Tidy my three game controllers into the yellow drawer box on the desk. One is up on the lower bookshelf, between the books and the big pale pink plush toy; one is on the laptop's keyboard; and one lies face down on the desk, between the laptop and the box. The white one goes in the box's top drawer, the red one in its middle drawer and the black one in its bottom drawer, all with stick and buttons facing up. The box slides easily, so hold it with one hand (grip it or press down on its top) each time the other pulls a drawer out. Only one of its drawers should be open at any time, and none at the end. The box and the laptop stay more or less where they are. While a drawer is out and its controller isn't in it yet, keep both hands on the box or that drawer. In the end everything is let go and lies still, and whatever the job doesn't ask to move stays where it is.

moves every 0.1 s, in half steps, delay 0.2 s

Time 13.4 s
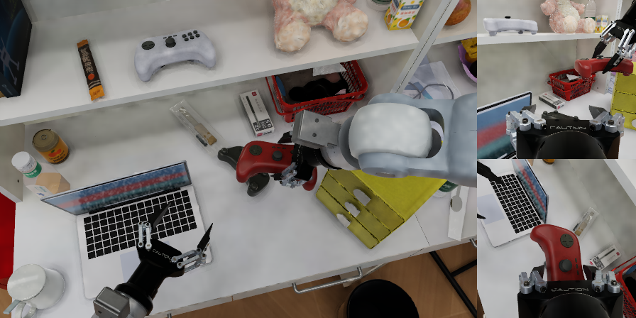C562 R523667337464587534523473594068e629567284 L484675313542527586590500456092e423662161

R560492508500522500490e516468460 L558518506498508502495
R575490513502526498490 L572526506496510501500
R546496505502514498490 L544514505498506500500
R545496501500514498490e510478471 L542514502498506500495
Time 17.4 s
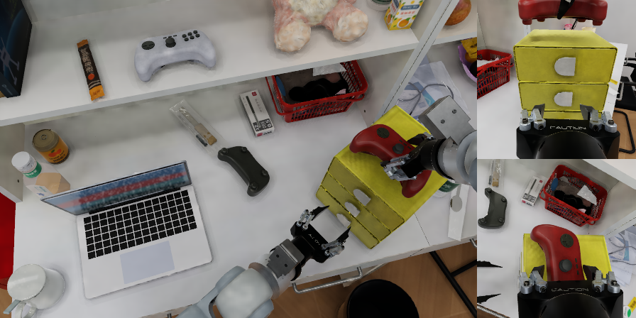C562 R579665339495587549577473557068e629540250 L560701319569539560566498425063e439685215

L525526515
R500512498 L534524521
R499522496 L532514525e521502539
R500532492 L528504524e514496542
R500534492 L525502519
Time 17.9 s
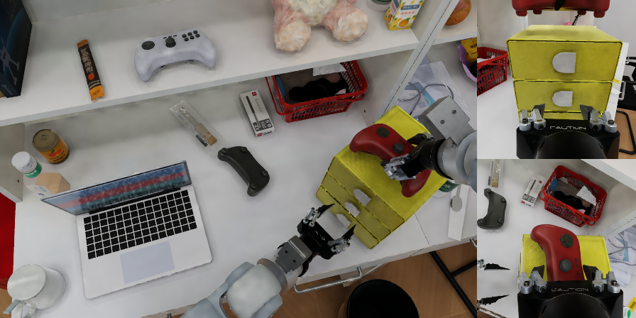C562 R579665339495587550577472557068e628540251 L565705322569539560566498425063e442686218

R499526494 L515502509
R499520494 L505502503
R500512498500500502514 L500502500500502502460
R500508498500500502514 L502500500500502502460e494494511
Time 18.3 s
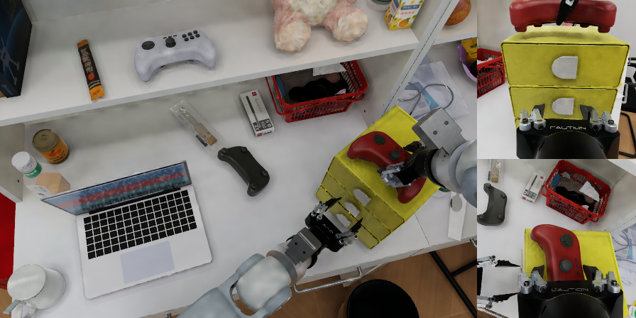C562 R579670338495587549577472557068e628542254 L568705325569539560566498425063e444686223

R500504498500500500513 L500498500500500500460
R498502498500500500505 L500500500500500500464
R499504496 L500500500500500500464
R499504496 L500500500500500500464
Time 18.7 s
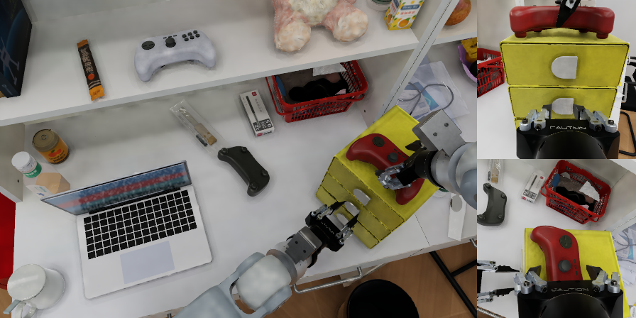C562 R579671339494587550578473557079e629542255 L568705325569540560566499425038e444685224

R498504498
R496508501494496509500
R493516503491494516500
R498518512489494524500
R496520511488492528500e566556497 Le487490514
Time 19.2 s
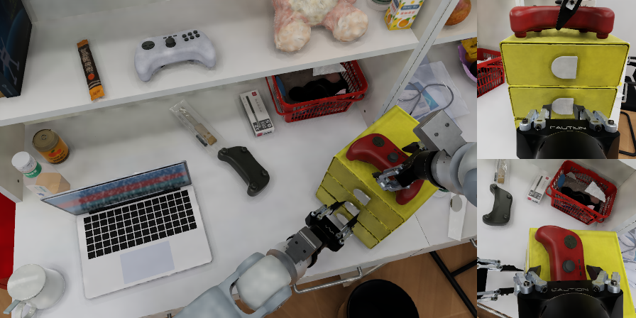C562 R578672338489588547577477560079e631544255 L568705325569540560566499425038e444685225

R502514511492498519500e552548496 Le484488517
R500510510493498515500
R495512507493494517500
R503514507496498511500
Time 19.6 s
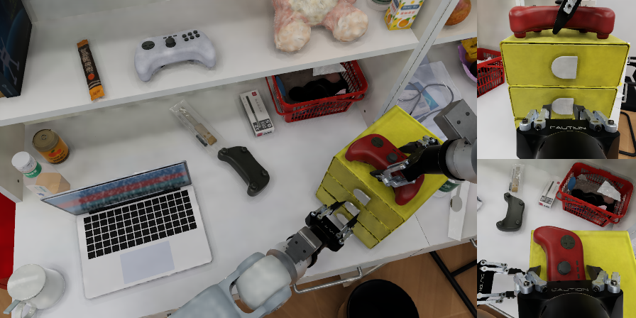C562 R576675339474588540576494564080e641552254 L568705325569540560566498425038e442684226

R504512503
R500510500e514520503 Le489488514
R500512500e516522503 Le486486518
R498510500
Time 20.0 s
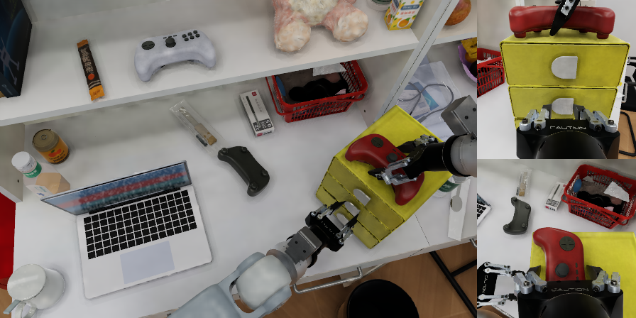C562 R576677340468587537575500566080e644556255 L568705325569540560566499425038e442683227

R500512498
R502516498
R503516496
R505514493 Le495494507
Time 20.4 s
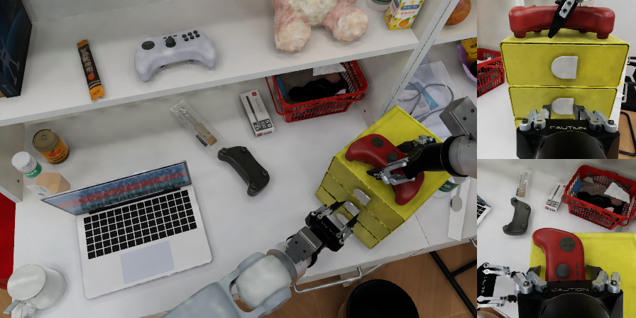C562 R575677341467586538575500566080e646558255 L568705325569540560566499425038e440682229

R506514491 Le495494507
R506514491
R506514491
R506514491
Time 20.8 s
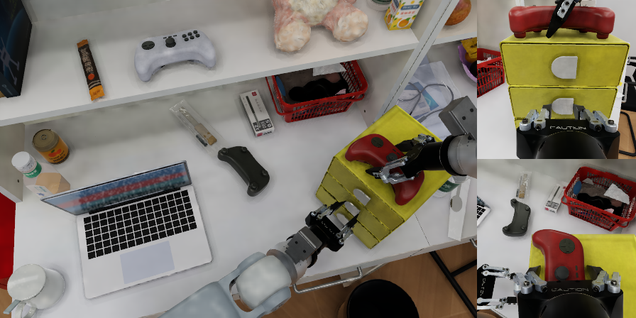C562 R575677342467586539575500566080e646558255 L568705325569540560566499425038e439681229

R506514491
R506514491
R506514491
R506514491
R506514491 L478500479
R506514491 L455500460
R506514491 L462500466
R506514491 L462500466
R506514491 L451500458
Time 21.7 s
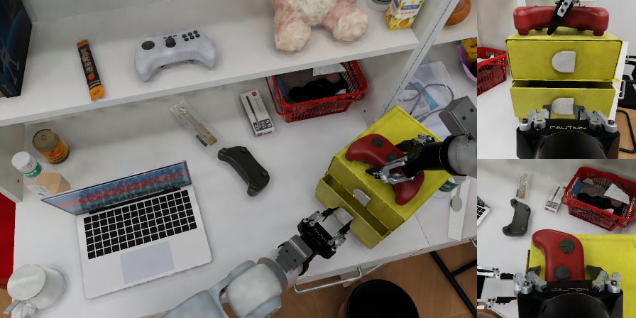C562 R575677342467586539575500566080e646558255 L563705321569540560566499425038e434679225

R506514491 L446500452
R506514491 L446500452
R506514491 L450500455
R506514491 L455500460
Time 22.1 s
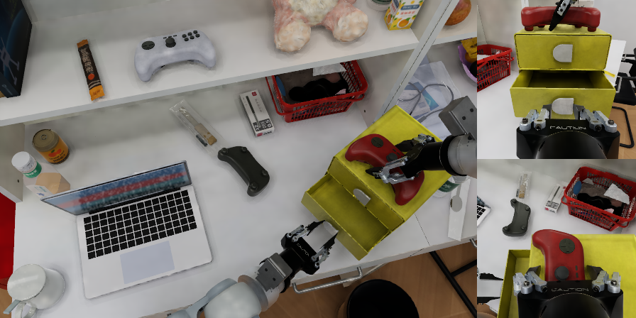C562 R575677342467586539575500566080e646558255 L552705311569540560566499425038e424675216

R506514491 L466500469
R506514491 L473500474
R506514491 L478500479
R506514491 L483500482
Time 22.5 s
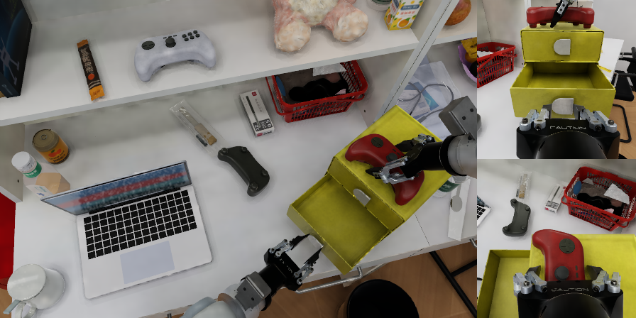C562 R575677342467586539575500566080e646558255 L545705305569540560566499425038e417670209

R506514491 L486500487
R506514491 L488500487
R506514491 L488500487
R506514491 L488502489
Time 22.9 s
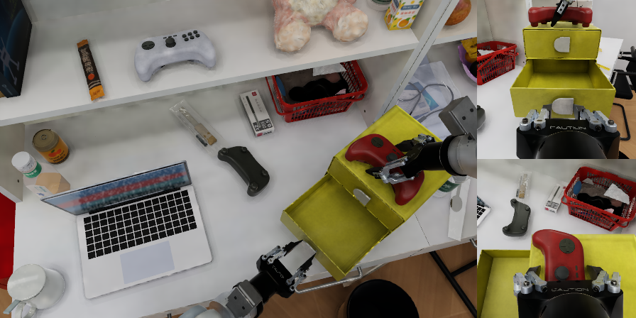C562 R575677342467586539575500566080e646558255 L542705302569540560566499425038e414667206

R506514491 L490500490
R506514491 L492500490
R506514491 L495500495
R506514491
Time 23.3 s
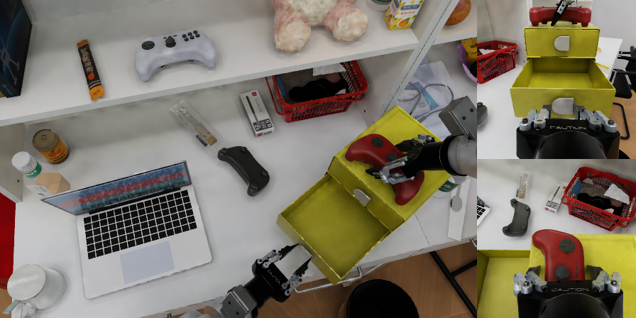C562 R575677342467586539575500566080e646558255 L540705300569540560566499425038e412665204

R506514491
R506514491
R506514491
R506514491
R506514491
R506514491
R506502491496500499490
R506492491496500499490
R505492495498500500460
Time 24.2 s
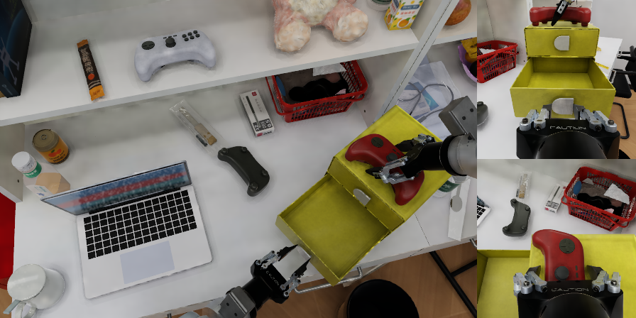C562 R575677341467586538575500566080e646558255 L539705300569540560566499425038e412664203

R500496500500500500460
R500502498498500500460
R500502498500500500460
R500502500500500500460
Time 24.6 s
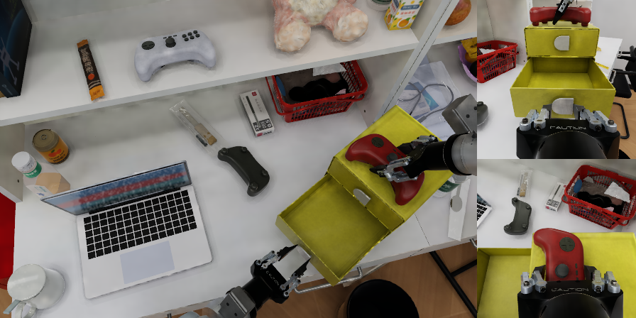C562 R576676340467587537575500566064e646557254 L539705300569540560566499425038e412664203

R483482484
R466462469
R447468457
R442488452502500500490
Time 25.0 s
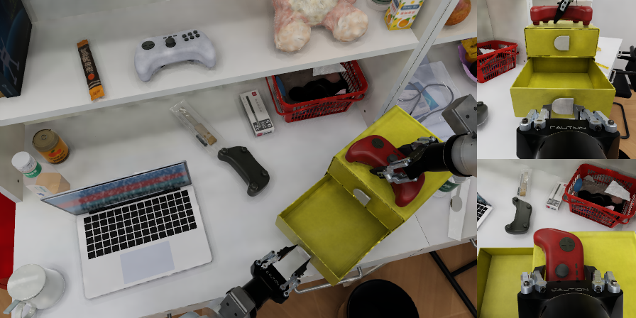C562 R574674338467587537576501565064e645556253 L539705300569540560566499425038e412664203

R440500445
R458500463
R460502463498500500490
R452502456e475482513
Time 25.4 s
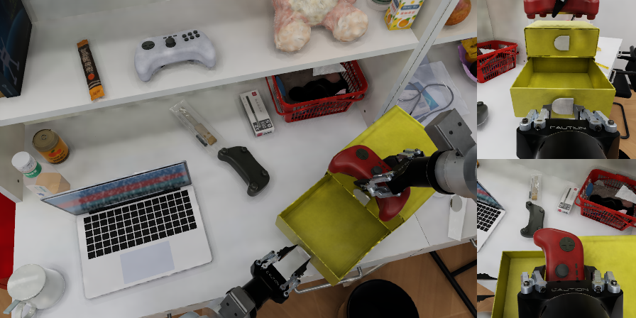C562 R564671330467587538576500565064e643553251 L539705300569540560566499425038e412664203

R440504443
R461504462
R469526469
R467546471
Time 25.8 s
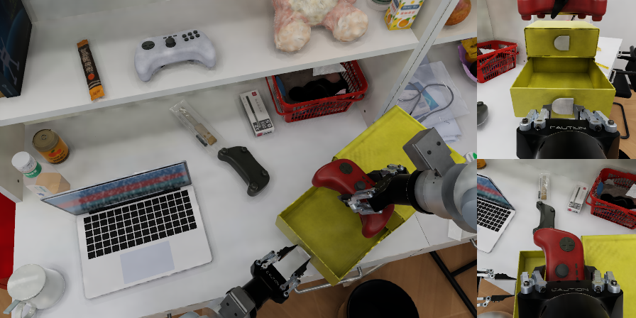C562 R555671321468587537576501564064e638550255 L539705300569540560566499425038e412664203

R464558458498500500490
R477564471
R491574484
R500580492
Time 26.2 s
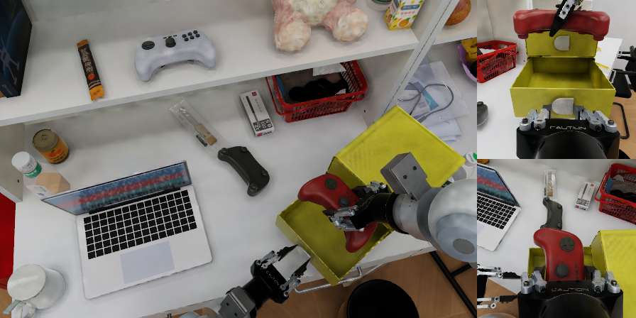C562 R550679318468586539577500564064e634551263 L539705300569540560566499425038e412664203

R501552496e497538544
R501552496e500542541
R498562502
R503580496
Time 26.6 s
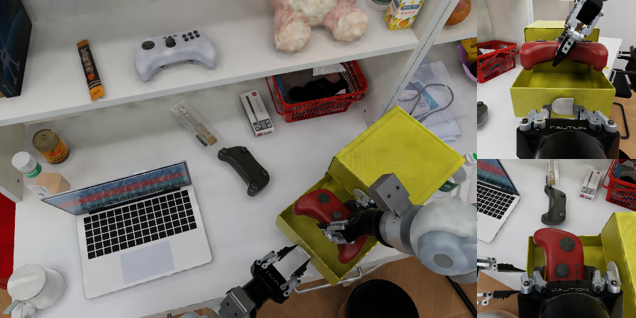C562 R549691316468587538577500564064e631558275 L539705300569540560566499425038e412664203

R501552496
R501552496
R498562502
R503554496e496546532
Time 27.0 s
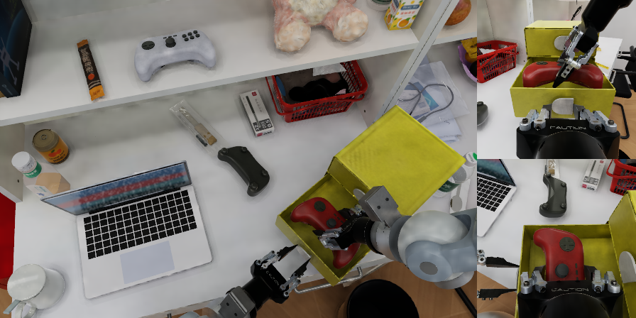C562 R549703316468587538577500564064e628566284 L539705300569540560566499425038e412664203

R501528496e504528513
R498512502
R500508502
R500504502
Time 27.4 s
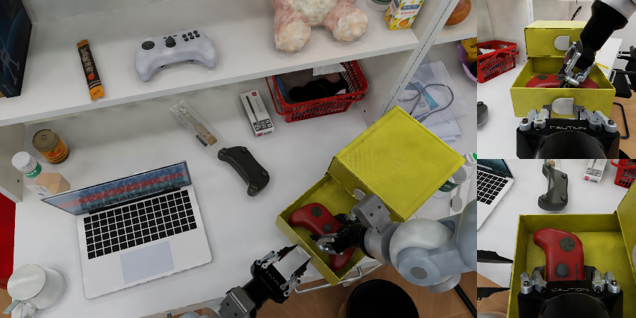C562 R549711316468587538577500564064e627573289 L539705300569540560566499425038e412664203

R498502500500500500514
R498502500500500500512
R498502500500500500511
hold
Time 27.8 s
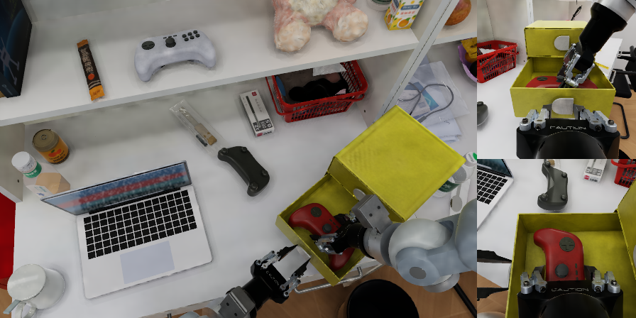C562 R549711316468587538577500564068e627573289 L539705300569540560566499425038e412664203

hold
hold
hold
R502474500
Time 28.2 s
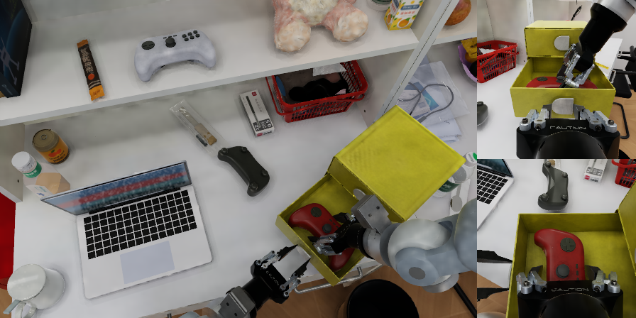C562 R549712316468587538577500564074e627573289 L539705300569540560566499425038e412664203

R502448500
R498418502
R496406499
R496398501e555460417
R498398500e558470414
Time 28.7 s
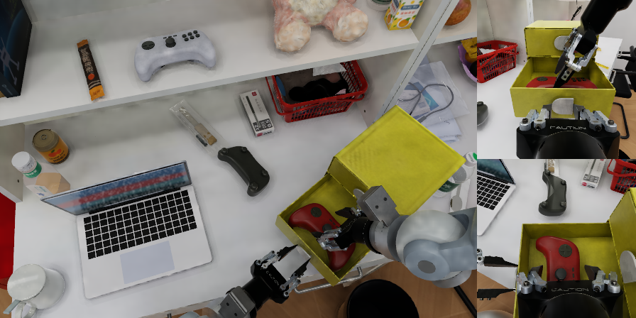C562 R550701316469587537577500564074e631566281 L539705300569540560566499425038e412664203

R493394503
R493396503
R495410505
R495424503e524486444
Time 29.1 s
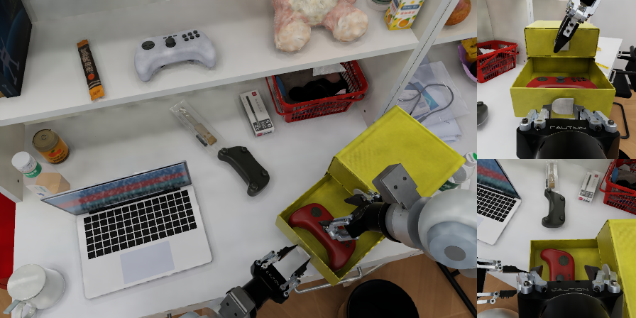C562 R550682316469588537577500564074e640559266 L539705300569540560566499425038e412664203

R496456501e515496468
R495482503
hold
hold
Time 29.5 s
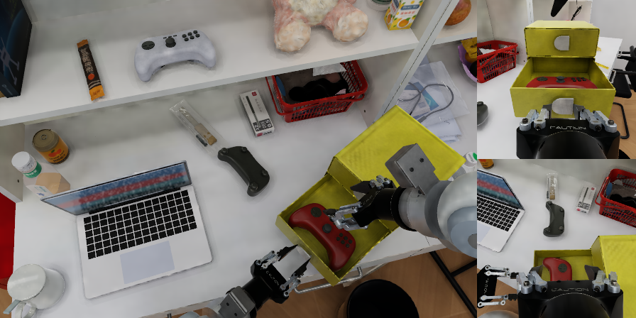C562 R549670316468587538577500564074e643555256 L539705300569540560566499425038e413665204

R475484511502492500500 L523502519
R453468523506482501500 L545502538
R465476524506486501500 L536500532
R467476522506488501500 L533502529
R454470525506482501500e463472513 L544502537
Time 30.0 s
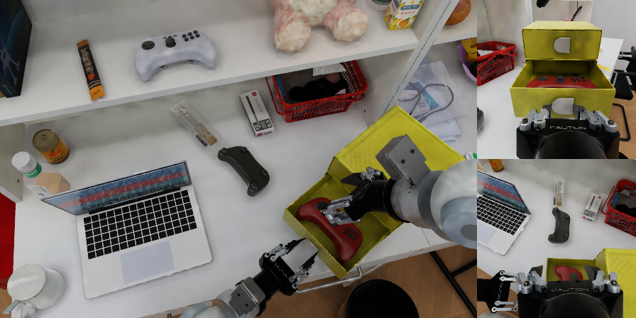C562 R544666319465586538572499569074e640554258 L544705304569540560566499425038e417669208

R444462534508478500500e454466515 L552500545
R469478524506488499500 L533500529
R467478522506488501500 L533502529
R454470525506482501500 L544502537
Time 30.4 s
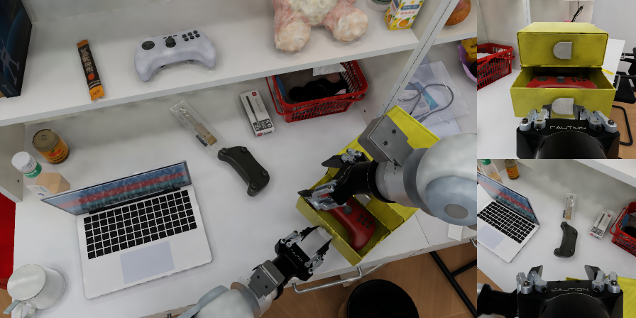C562 R535660324460584537563496577074e634549261 L552705311569540560566499425038e424675215

R446462536508480500500e456474516 L552500545
R467476524506488499500e462474507 L531500529
R466478526506488499500 L524502523
R455472530506482501500 L527500526
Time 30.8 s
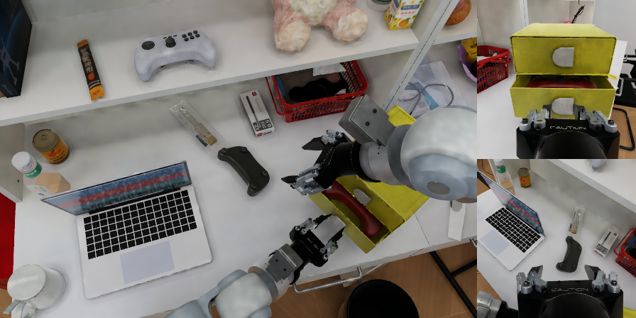C562 R526654328456582536554493584074e629547264 L560705318569540560566499425038e432679222

R445466540508480502500 L533500529
R468480526506490501500 L521502518
R466482526506490501500e465486511 L515500515
R453478531506484501500e456486518 L515500515e507492528
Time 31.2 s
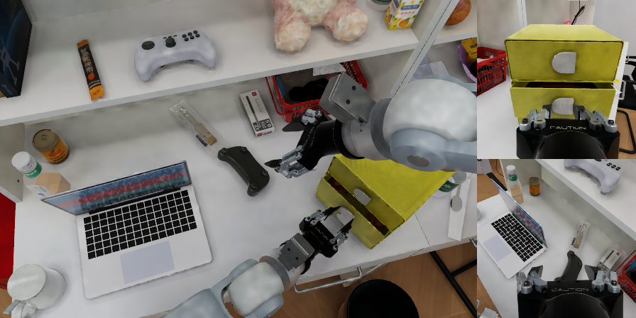C562 R518649334451580534544489589074e622545267 L565705322569540560566499425038e436680227

R447472542508480500500 L519500518e510492533
R468482528504488501500 L512500513
R465482530504490501505 L505500507
R454480536506484499505
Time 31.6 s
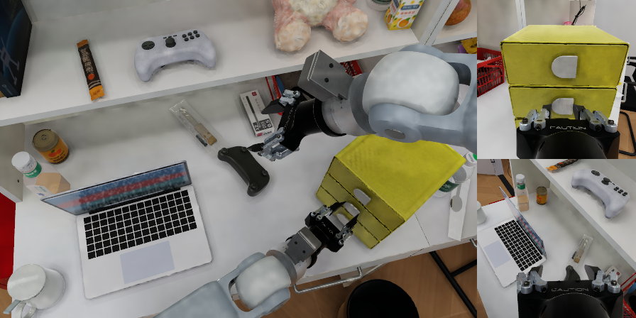C562 R509645340447579531534486593074e615543270 L568705325569540560566498425038e438680231

R442474545508482502500
R465484530504490501500 Le493490513
R467486532504490501508 L500500502500500500520e491488515
R454484538506484501508 L498500500500500500520
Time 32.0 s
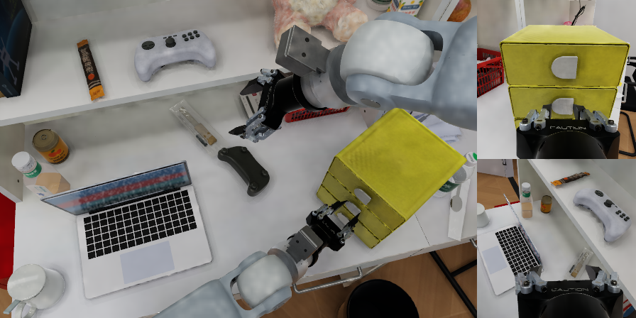C562 R500641346444577529524482595077e609544275 L569705325570540560566498425038e439680232

R443480548508484502506 L498500500500500500518
R467488532504492501500 L498500502500498500506
R467488532504490501508e478520528 L487498491
R455486540506486499508 L477494481e469484492
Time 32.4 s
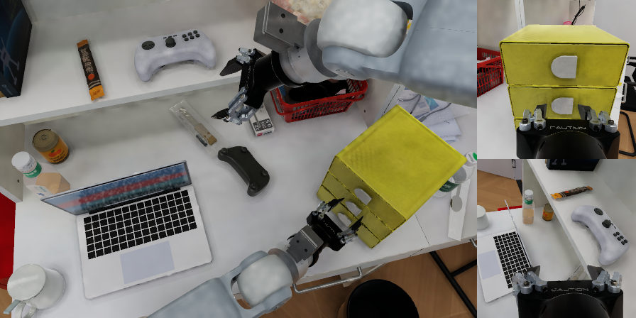C562 R492638353440576526515479597082e601546280 L569705325570540560566498425056e437678234

R443484550506484501506 L470494478e462480488
R463488533504490501500 L482494486
R470492537504492501506e482530531 L481470482502500498500
R459490541506488501506e476540538 L474448476505500495500
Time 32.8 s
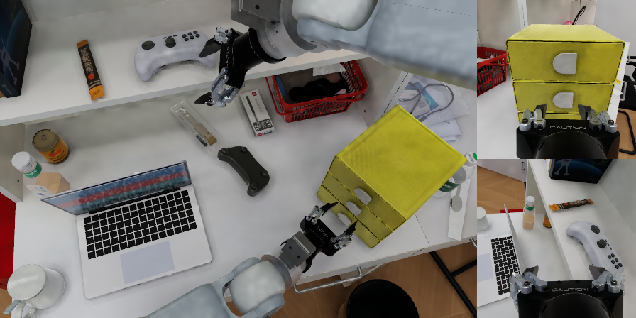C562 R483635360438575522505476597088e595550286 L565705322569540560566498425056e433676232

R463492533504492503505 L477452483505500495500
R481496514 L488454489
R497498505 L493452495503500496500
L494448499505500495500
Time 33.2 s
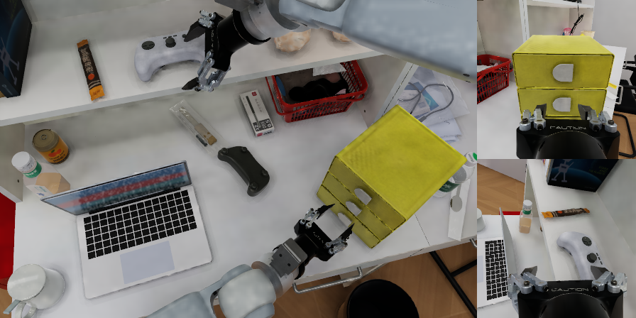C562 R477633366436574521500473596092e591555291 L561697319570538561566498425056e428674229

Re511512508 L494460501
Re512514511 L496472501502500498500
L496476501505500497500e488486510
L496480501e486484509
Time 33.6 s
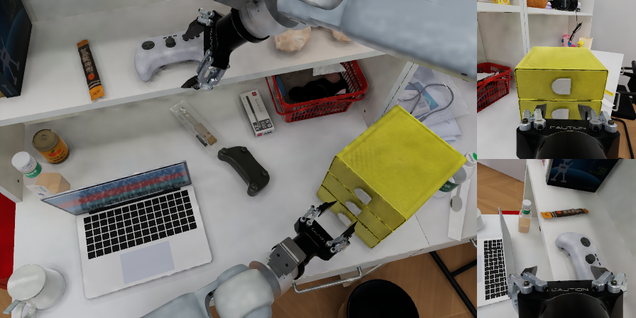C562 R477633366436574521500472596092e591556292 L561689318571535561565498424056e427673229

L496482499
L496482499
L496482501
Re511512508 L496482501502498498500
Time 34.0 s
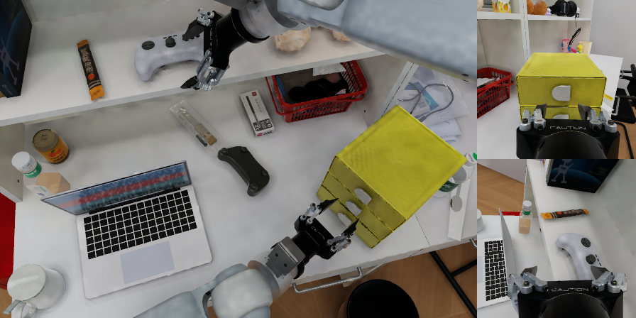C562 R477633366436574521500473596092e592557293 L560686318572533561565498424056e425671230

Re511514508 L496482501
L496490501e491488506
L496496501e493488507
hold
